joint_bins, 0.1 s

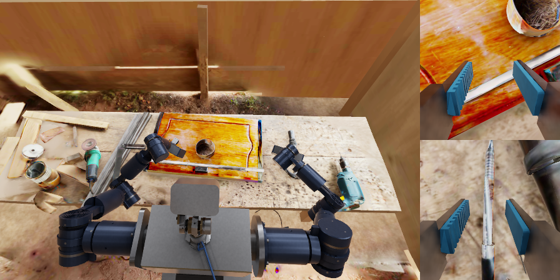R joints 142 -68 31 73 31 -81 -117, 560 -441 21, 39 -15 -91, -36 -93 0, 36. L joints -125 -96 139 -101 -14 104 -27, 509 171 142, 37 -21 -90, -49 -87 0, 40. Camera -130 -48 1226, 55 4 -83, 5 -100 -1

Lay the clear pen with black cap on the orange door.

128 128 128 128 128 128 128 100 129 129 128 126 128 129 128 110
